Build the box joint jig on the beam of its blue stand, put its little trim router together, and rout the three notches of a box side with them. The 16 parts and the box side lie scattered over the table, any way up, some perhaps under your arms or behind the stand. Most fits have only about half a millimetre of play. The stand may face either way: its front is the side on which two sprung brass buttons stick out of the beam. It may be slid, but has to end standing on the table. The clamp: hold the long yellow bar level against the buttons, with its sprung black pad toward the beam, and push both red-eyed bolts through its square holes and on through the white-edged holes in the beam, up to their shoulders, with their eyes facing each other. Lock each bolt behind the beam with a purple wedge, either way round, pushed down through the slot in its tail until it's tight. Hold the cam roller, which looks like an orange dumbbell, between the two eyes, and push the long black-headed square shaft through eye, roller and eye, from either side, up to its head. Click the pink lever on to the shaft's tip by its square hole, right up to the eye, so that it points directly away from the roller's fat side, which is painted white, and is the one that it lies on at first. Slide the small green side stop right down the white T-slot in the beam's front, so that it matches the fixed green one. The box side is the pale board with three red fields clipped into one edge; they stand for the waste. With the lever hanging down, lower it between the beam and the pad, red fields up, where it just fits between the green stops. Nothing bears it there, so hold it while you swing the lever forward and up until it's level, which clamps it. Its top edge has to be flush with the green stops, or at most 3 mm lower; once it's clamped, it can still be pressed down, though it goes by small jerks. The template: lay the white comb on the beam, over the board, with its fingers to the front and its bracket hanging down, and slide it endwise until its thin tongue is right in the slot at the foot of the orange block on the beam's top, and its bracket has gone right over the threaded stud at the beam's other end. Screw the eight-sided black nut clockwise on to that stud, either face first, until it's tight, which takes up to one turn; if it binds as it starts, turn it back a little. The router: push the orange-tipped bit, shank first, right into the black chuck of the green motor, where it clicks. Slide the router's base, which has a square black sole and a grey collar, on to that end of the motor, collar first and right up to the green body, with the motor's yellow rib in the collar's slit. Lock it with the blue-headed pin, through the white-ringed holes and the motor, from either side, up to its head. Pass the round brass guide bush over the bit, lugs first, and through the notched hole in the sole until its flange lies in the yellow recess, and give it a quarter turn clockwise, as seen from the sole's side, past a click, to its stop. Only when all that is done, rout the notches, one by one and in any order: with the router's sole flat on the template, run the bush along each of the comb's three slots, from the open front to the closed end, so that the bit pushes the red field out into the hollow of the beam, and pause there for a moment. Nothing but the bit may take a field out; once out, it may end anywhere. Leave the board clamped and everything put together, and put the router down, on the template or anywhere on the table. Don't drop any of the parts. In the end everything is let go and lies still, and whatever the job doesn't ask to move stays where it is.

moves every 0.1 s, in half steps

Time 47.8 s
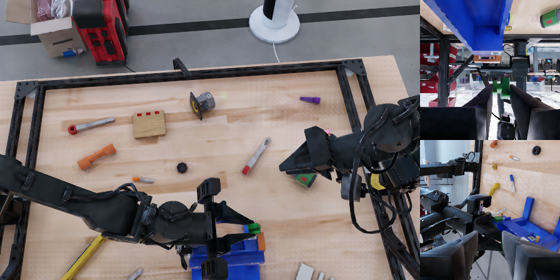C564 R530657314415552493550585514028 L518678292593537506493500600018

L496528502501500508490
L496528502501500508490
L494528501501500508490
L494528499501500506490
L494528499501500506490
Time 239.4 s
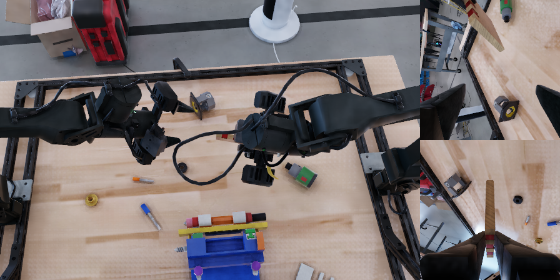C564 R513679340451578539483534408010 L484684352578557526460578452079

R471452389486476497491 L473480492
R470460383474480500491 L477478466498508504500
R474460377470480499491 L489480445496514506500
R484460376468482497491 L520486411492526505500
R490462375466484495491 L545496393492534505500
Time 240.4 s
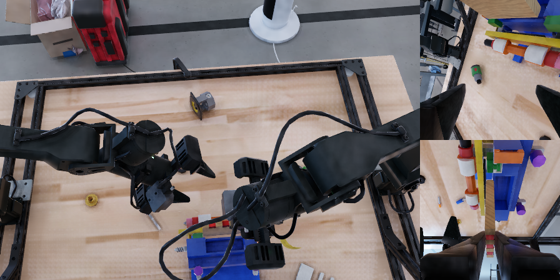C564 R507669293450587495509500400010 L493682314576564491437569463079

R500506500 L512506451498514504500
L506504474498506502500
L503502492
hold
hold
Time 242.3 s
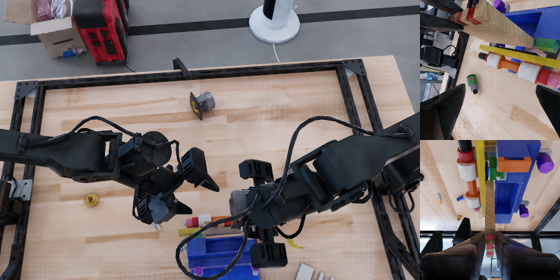C564 R508672294443582495509500400010 L494682308574566486434567466079

R504500500
R504500498
R502500498500500498491
R498504500501500494491
R496504500503500492491
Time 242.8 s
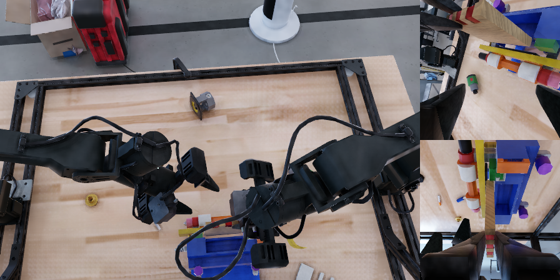C564 R508672294444583495509500400010 L494682308574566486434567466079

R496506500501500490491
R494504499501500492491
R494506499501500492491
R496510500
R498514498
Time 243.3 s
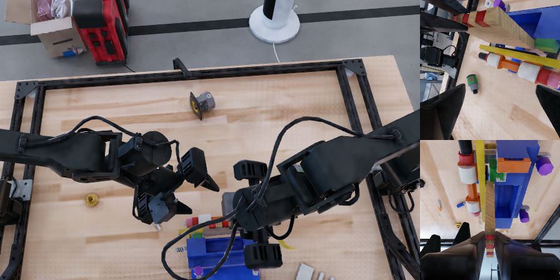C564 R507674294450586496509500400010 L494682308574566486434567466079

R498516498
R498516498
R498510498
R500510496
R501506494
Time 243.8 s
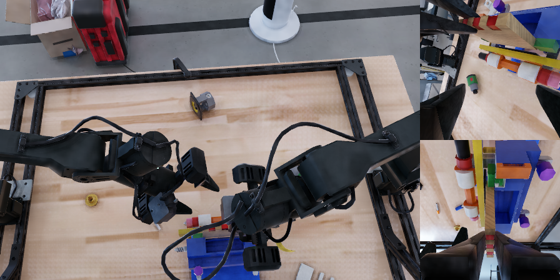C564 R506676293450587496509500400010 L494682308574566486434567466079

R502506496
R500508498
R500510498
R500510500
R500512500
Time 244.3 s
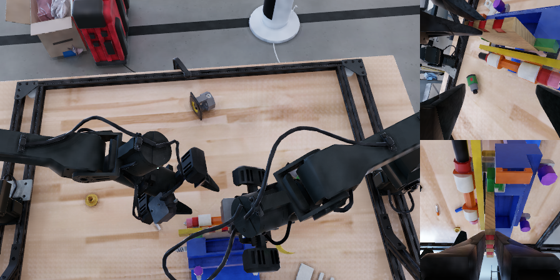C564 R506679293450587496509500400010 L494682308574566486434567466079

R500512498
R500512500
R500518500
R498524498
R500530500
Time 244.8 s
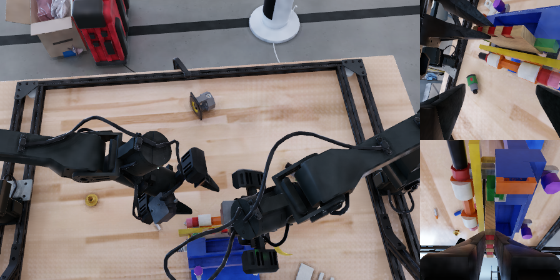C564 R506682293450587496509500400010 L494682308574566486434567466079

R500530500
R500530500
R500530500
R500522498
R500514500
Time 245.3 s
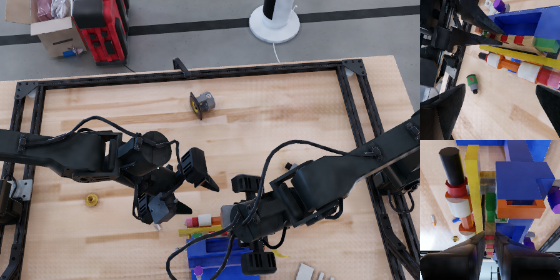C564 R506689293450587496509500400010 L494682308574566486434567466079

R498510500
R500512500
R500508498
R500504500
hold
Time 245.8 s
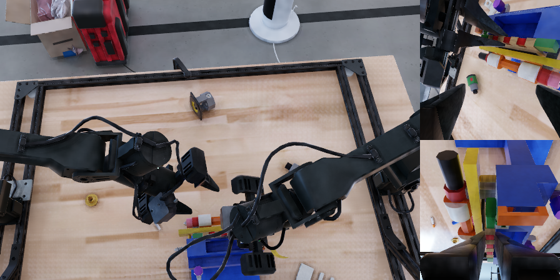C564 R506691293450587496509500400010 L494682308574566486434567466079

hold
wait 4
L495510508510500497460
L493518511519500494460
L484532523533496491460
L477538530541494487460
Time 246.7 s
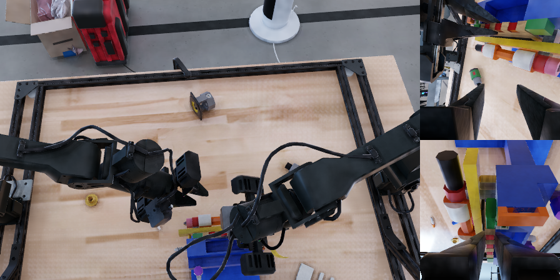C564 R506691293450587496509500400010 L492687311577563497438575476027

L456548542555490487465
L441550553565488485482
L419548557571484488500
L407540556571482490500
L404540524567496494500
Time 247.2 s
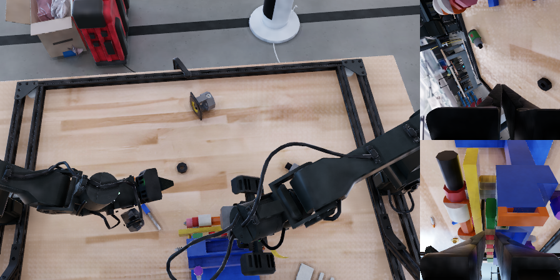C564 R506691293450587496509500400010 L476697323582547533446583514000

L406538492564510497500
L460528430542534498500
L509522390520550500500
L537520371510556503500
L539520373514554503500
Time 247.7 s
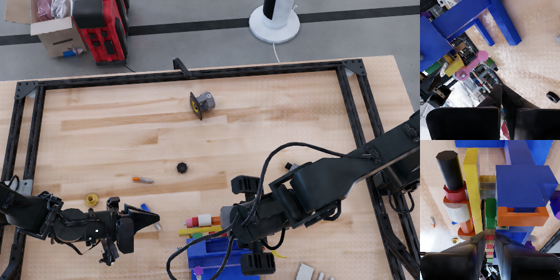C564 R506691293450587496509500400010 L470705302592535516462574556000

L547520414524530502500
L556522453534508501500
L551518488532492501500
L538516501526490500500
L518510504512494501500
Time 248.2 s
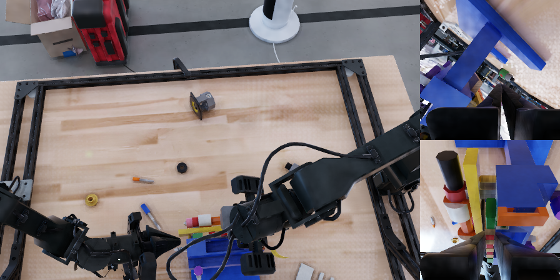C564 R506691293450587496509500400010 L481709293593532519465558574000

L504504502
hold
hold
hold
hold
L514498501
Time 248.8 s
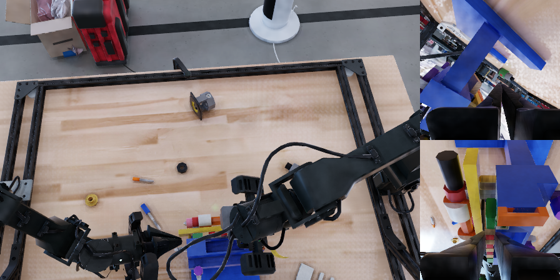C564 R506691293450587496509500400010 L481710293593533519465557574000

L526498502
L532498505
L530500505
L520498504
L507500509
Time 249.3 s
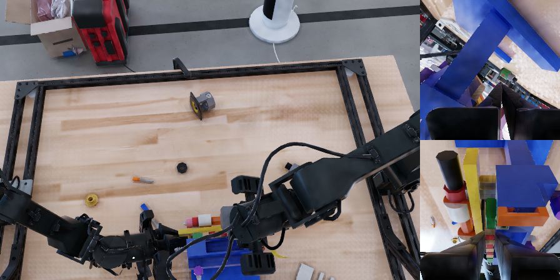C564 R506691293450587496509500400010 L487709294593533519464558574000

L499502508
L499502508
L499502512
L499502512
L499504516
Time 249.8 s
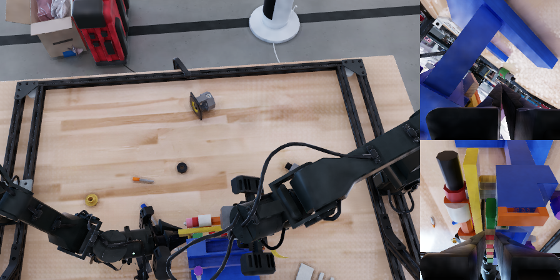C564 R506691293450587496509500400010 L487710297593533519464558574000

L498506522
L498504522
L498502522
L498498524
L498496524
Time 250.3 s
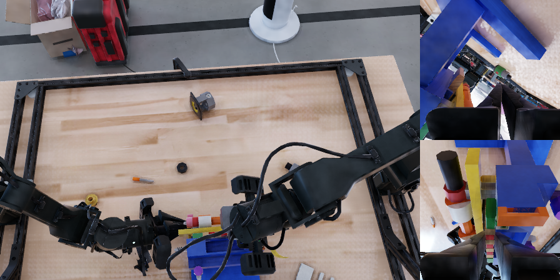C564 R506691293450587496508500400010 L487710302592533519464558574000

L498492524
L498492522
L498492520
L498490520
L498486520
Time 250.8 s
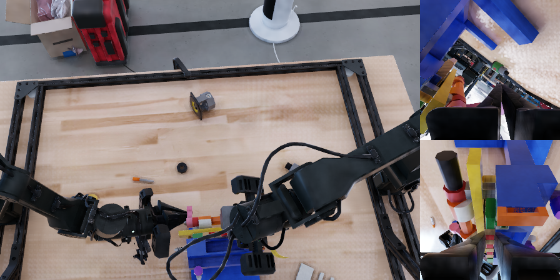C564 R506691293450587496508500400010 L486708307592533519465558574000

L500484520
L498482518
L499482516
L499480512
L499478510
